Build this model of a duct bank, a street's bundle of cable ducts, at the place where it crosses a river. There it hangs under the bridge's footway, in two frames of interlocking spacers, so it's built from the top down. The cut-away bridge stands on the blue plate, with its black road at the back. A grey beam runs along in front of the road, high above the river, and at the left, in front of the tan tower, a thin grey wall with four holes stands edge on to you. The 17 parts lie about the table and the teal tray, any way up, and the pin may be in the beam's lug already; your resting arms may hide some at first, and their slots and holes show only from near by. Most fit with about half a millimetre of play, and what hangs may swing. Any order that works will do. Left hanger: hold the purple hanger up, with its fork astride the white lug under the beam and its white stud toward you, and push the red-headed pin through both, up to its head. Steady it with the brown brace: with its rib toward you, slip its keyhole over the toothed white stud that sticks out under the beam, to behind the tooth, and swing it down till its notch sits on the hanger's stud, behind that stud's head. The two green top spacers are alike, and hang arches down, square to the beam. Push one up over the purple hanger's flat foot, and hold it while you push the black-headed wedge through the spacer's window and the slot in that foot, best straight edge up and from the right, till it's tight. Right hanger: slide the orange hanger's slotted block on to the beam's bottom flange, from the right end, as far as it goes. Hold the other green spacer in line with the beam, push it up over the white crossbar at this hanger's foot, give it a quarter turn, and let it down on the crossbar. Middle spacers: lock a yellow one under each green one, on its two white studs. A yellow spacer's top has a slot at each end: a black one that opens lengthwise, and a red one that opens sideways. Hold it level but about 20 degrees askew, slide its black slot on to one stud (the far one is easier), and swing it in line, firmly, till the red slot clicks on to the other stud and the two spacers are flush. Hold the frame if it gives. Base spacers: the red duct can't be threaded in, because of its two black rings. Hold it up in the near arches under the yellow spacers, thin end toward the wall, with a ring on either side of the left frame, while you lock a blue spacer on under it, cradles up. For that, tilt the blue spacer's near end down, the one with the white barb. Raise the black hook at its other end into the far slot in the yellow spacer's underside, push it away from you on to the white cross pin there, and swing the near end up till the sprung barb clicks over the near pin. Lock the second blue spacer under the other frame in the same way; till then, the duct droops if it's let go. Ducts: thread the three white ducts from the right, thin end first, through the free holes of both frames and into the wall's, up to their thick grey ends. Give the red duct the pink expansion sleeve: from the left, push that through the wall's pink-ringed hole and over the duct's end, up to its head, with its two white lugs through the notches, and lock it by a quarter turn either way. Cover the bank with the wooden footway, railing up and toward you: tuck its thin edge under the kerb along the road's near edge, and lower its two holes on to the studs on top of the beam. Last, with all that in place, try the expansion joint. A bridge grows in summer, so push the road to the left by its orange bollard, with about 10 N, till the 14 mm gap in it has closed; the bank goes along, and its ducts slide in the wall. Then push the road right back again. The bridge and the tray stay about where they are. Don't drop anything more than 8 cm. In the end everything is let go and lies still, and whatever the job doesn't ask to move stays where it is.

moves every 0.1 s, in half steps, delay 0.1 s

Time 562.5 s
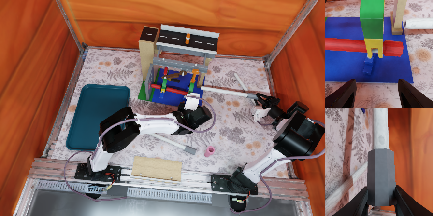C563 R622712374454521586500403524028 L538712363514552584598502482049

R490514501495494514490
R490512501495494512490
R492512501495494512490
R492508503497494512490
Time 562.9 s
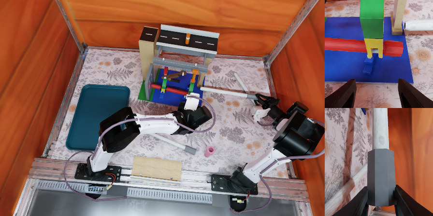C563 R622712374453521586501403524028 L538712363514552584598502482049

R494504502497496510490
R494502500496498506490
hold
hold
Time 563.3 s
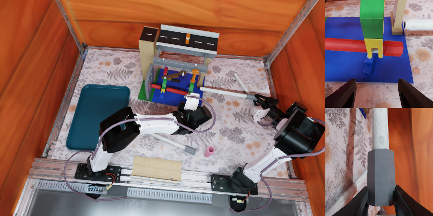C563 R621713374451520585505404526028 L538712363514552584598502482049

hold
hold
L502492502499500490493
L504482506498498480493
L498464502499494464489
